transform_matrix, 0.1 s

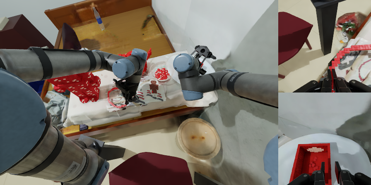R 633 -118 86, 60 -36 -72, -56 -83 -6, 23. L 330 256 35, -52 23 -82, 42 91 -1, 5. Camera 121 27 654, 42 25 -88, 27 -95 -14
right matrix: 0.575 -0.560 0.597 0.633 -0.436 -0.827 -0.356 -0.118 0.692 -0.055 -0.719 0.086; gripper: 0.023
left matrix: -0.744 0.418 -0.521 0.330 0.346 0.908 0.235 0.256 0.571 -0.005 -0.821 0.035; gripper: 0.005

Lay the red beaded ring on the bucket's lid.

right matrix: 0.576 -0.561 0.595 0.633 -0.436 -0.826 -0.357 -0.118 0.692 -0.054 -0.720 0.086; gripper: 0.024
left matrix: -0.746 0.419 -0.517 0.331 0.346 0.908 0.235 0.256 0.568 -0.004 -0.823 0.053; gripper: 0.000
